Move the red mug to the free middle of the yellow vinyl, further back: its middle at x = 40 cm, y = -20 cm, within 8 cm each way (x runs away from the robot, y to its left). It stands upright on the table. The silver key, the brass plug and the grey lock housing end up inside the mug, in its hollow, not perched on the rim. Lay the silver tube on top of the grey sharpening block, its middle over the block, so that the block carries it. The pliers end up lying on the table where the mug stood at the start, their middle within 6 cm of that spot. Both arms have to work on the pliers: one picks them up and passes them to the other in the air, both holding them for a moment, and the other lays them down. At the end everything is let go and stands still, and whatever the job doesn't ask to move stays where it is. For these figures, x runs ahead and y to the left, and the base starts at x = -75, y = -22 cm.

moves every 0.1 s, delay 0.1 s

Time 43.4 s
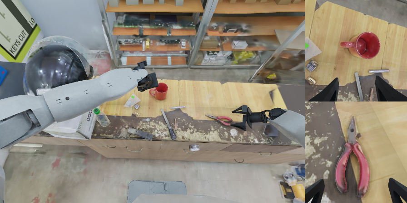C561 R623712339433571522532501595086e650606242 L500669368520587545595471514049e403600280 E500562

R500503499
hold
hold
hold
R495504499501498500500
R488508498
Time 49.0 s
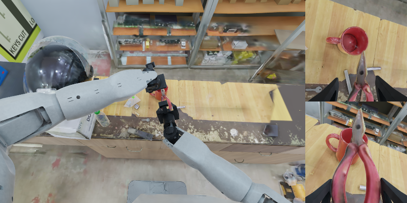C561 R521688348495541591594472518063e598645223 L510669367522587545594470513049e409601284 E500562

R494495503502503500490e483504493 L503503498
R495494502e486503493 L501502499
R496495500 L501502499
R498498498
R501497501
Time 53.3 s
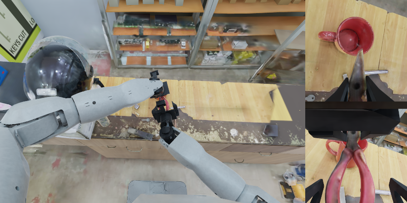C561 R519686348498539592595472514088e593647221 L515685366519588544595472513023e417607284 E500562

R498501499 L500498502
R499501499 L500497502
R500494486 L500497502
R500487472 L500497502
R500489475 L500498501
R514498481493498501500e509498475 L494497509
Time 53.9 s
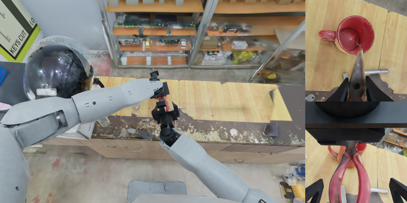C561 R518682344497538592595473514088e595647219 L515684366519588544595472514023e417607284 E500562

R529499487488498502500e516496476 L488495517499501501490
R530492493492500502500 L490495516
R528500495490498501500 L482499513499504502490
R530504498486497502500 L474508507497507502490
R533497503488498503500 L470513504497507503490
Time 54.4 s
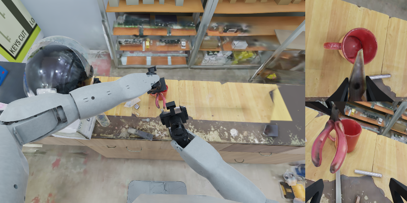C561 R529682339492553584595479522088e603645212 L511683372521588542596473509023e417605286 E500562

R536496504489499502464 L459516507497505505490
R535500502487498502464 L460516506496507506490
R532499501487497502477 L464514506496507505490e492497496
R534498503488498502500 L465513507497507504490e493499496
R535498504488498502500 L465514506496507504490
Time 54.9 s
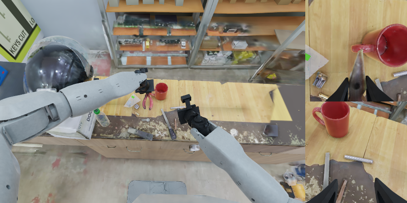C561 R547682341485571569595492529051e614640214 L493691375519592534598481497023e412601285 E500562

R534498504488498502500 L463516503495507505490
R529498503490498501500e530482517 L462514506496507505490
R524498503492498501500e530480518 L463514506496508504490
R524499504493498500500 L463513507496507504490
R518499504496500499500 L462512508497507505490
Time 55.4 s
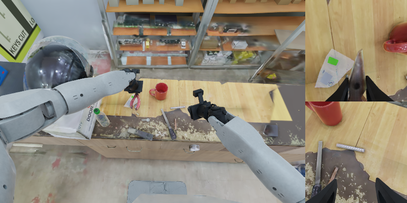C561 R558681342479580556594501533051e625634219 L478699376517596524598487485023e410599286 E500562

R508500501e516487511 L463513507497507505490
R498502497e516486512 L465513506496507505490
L466515505495508506490
R510494507 L466517505495510506490
R504496504e512489510 L479513504496509504490e513504505
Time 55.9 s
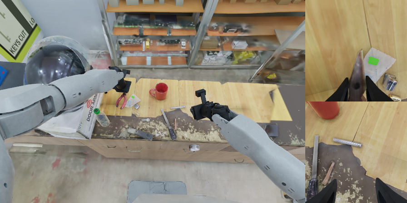C561 R562681343481582554594501533051e631629223 L457707380510598515596494471023e412597288 E500562

R499501498e515485512 L480514503495510506490e518507506
R499501498 L480518500494511506490
R506495506 L485516498495508506490
R501498502e512487511 L496514500497504503490
R498502497e514485512 L503514502498503501490e521515499
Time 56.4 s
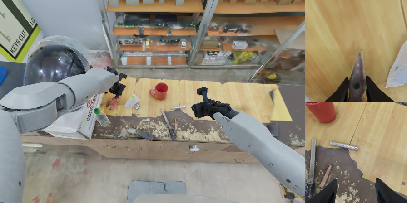C561 R561681343480582554594501533051e634627226 L448714379504600507591500458023e419599291 E500562

L504515502499503501490e523518498
R505495504 L505517495498501500490
L502519490
R497502496e511487511 L499515494
R498502497e512485512 L501510498
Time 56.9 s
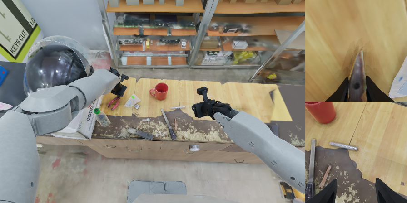C561 R560682342480582554594502533051e637624229 L448721380502600505590500455023e427604291 E500562

R503497502 L501506499e509509496
R505494507 L501506500e509509496
R498501498 L501511495
R497504495e508489508 L500512493
R498503496e508490508 L503507495499501500518
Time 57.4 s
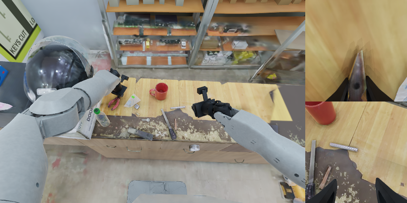C561 R561681343480582554594501533051e640621231 L448722381503600506590500456023e431607291 E500562

R502497502 L502503497499501500518
R504493507 L501501498500501500517
L499502498
R498503495 L499502497
R499502496 L501501497
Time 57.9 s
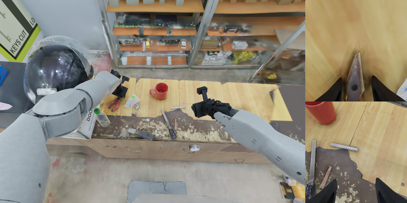C561 R561680343480582554594501533051e641619233 L449724381504600505590499455039e432608291 E500562

hold
hold
hold
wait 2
L500486499
L499473500
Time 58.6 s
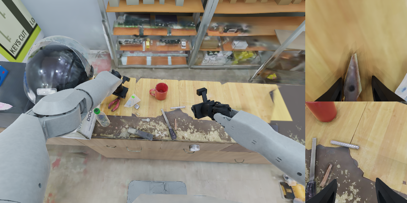C561 R561681342480582554594501533051e641619233 L450723380503600505589500454039e430607290 E500562

L502461496501500498500
L503454498504500498500
L514468489508503495500
L522488480510505494500
L522502475508505494500
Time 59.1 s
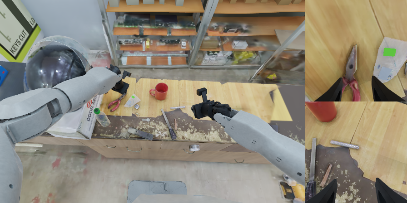C561 R561681342480582554594501533051e641619233 L455707379507599514588501452039e413602285 E500562

L523509468506505495500e478500482
L528504473509505494500e480498485
L527495481509504493500
L523494486509504494500
L516498488508503495500
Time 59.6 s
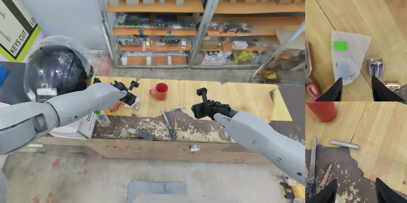C561 R561681342480582554594501533051e641619233 L470710365519595526583498444039e403604277 E500562

L513501487507503496500
L513503486505503497500
L508501492503502498500
L504503497
L501505500
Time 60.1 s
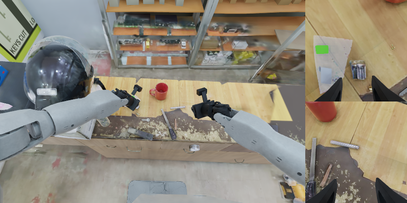C561 R561681342480582554594501533051e641619233 L476711361526590534581499441039e401606273 E500562

L501506500
L501507500
L503508498501500500500
L506507498
L506506498
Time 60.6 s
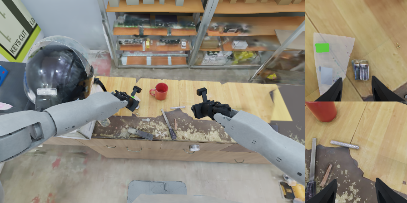C561 R561681342480582554594501533051e641619233 L475714361525590535581500441039e401607272 E500562

L503504500
Le502504497
L501499502e501503497
hold
hold
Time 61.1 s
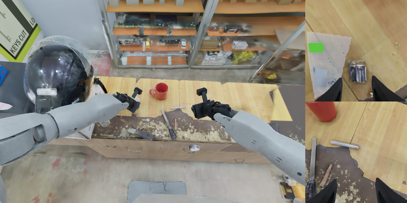C561 R561681342480582554594501533051e641619233 L475716360525590536581501441039e402609271 E500562

L501498501
L500498502
L500498501
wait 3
L504504502500499499500
L508508504501498498500
L508512502
L507513498
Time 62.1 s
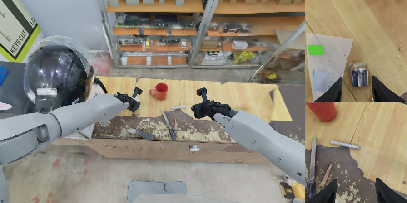C561 R561681342480582554594501533051e641619233 L477718361525589537582501442039e404610272 E500562

L502510497
L500506499
L499503499500500500461
L500501499500500500461
L501500499500500500475
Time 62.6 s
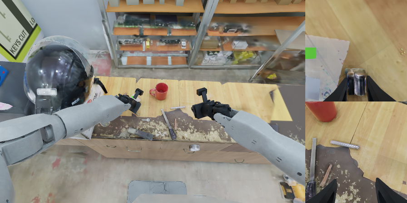C561 R561681342480582554594501533051e641619233 L477721362526589537582500443024e406611272 E500562

L501500499500500500478
L501500499500500500478
L501500499500500500478
L502485499
L503469500
L512457506497506502490
L513452518496510506490
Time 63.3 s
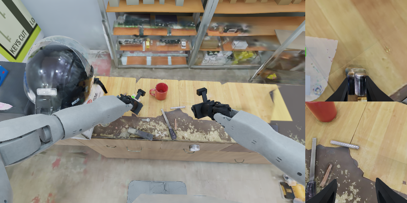C561 R561681342480582554594501533051e641619233 L481717358526590534580499441023e406610273 E500562

L522450531497513508490e514476534
L532452534497515508490e525475540
L545459528495517508490
L545462526494517509490
L540467528495515509490
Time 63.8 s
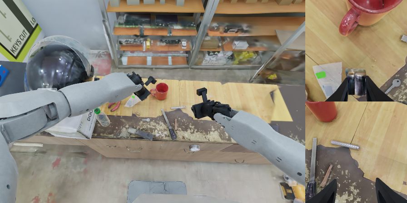C561 R561681342480582554594501533051e641619233 L492698368519596518564502423023e413599288 E500562

L533473530496513509490
L526479526498510506490
L526486522498509505490e539489520
L523492518497509505490e540495514
L518498514497507506490
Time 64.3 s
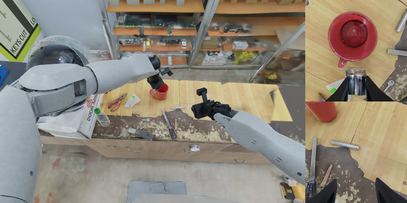C561 R561681342480582554594501533051e641619233 L507689378511599508546502411023e433590303 E500562

L518497510498506505490
L513494508499504502490
L511492510500503501490e516505500
L508494510500503502490e516508498
L502500508499502503490
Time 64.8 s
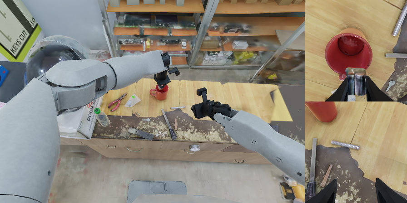C561 R561681342480582554594501533051e641619233 L515688381506600503537501407023e447590306 E500562

L503504502498502502490
L507500504499503501490
L510497505499503501490e517507498
L509495507500503502490e517508497
L505498505
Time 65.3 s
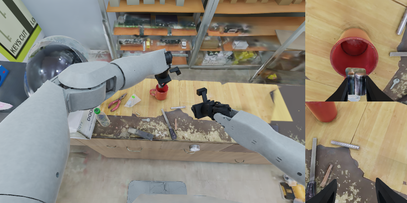C561 R561681342480582554594501533051e641619233 L517688385502600502533501405023e453592306 E500562

L501503498
L498501499
L497499501
L497498502
L497498501
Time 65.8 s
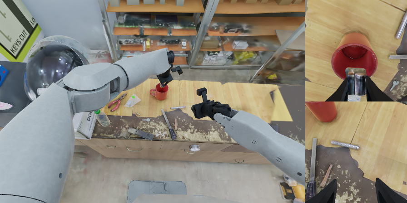C561 R561681342480582554594501533051e641619233 L518689384502600501532500405023e457594305 E500562

L498498501
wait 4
L498511502
L497523503499500501490
L498533502
L505538494e538526484
L509531492e533524484
L508527490
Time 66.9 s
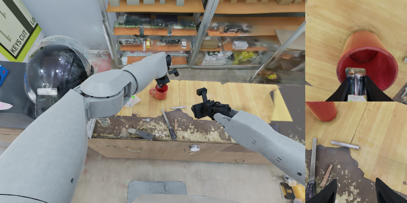C561 R561681342480582554594501533051e641619233 L515700387500600501532501405023e466598302 E500562

L503520493
L501513499
L503505500500499500514
L504502498500500499507
L504500498500500499506
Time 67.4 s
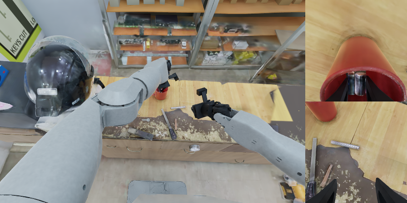C561 R561681342480582554594501533051e641619233 L516707385500600500533500406029e476603298 E500562

L502501498e502502498
L500501498
L500502497
L500493498
L499483500
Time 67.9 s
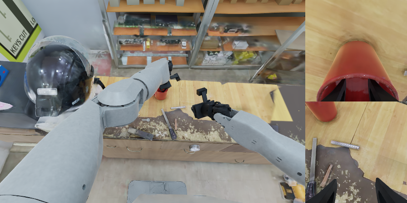C561 R561681342480582554594501533051e641619233 L517707385501600500533500405029e475603298 E500562

L499475501
L497469505
L491467502501503498500
L486468497500507496500
L475480488500511493500
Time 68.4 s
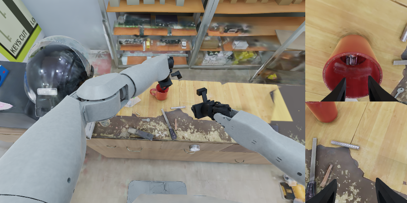C561 R561681342480582554594501533051e641619233 L518697382503600499529498404029e460600301 E500562

L466490486500514492500
L462497482500516491500
L461501479499516491500e445504483
L465502479500516491500e453506481
L468507478500515491500
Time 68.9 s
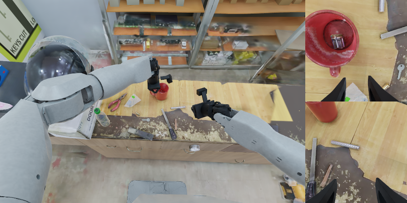C561 R561681342480582554594501533051e641619233 L504694374517598495503495400029e434599298 E500562

L470510478499515491500
L470512480499515491500
L479508488500510495500
L478509488501509495500
L478510486501513493500
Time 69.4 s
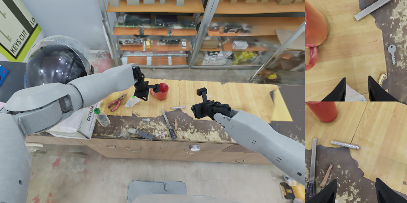C561 R561681342480582554594501533051e641619233 L490701363529595487478494403029e420601290 E500562

L483507489500510494500e488507487
L479510488500510495500e489509486
L477514483500512493500
L479510489500509495500
L477510492500508497500
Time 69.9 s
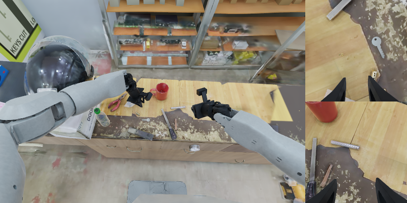C561 R561681342480582554594501533051e641619233 L485706355538590480458497409029e415604286 E500562

L482510493501509496500
L485509493501509495500
L490505497501506497500
L493507499
L495507502
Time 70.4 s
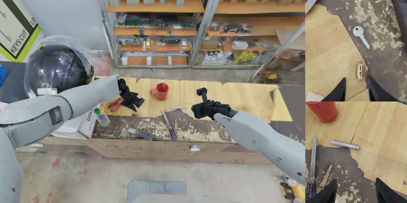C561 R561681342480582554594501533051e641619233 L477711351541588474447500415029e413605283 E500562

L496507503
L498506502
L501505502
L502505502501502499500e507508497
L500505503e507508497
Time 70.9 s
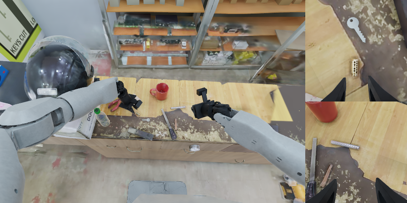C561 R561681342480582554594501533051e641619233 L475716350540588474447500416029e414607282 E500562

L500505500
L500501502
L501498504
L501497505
L501496504
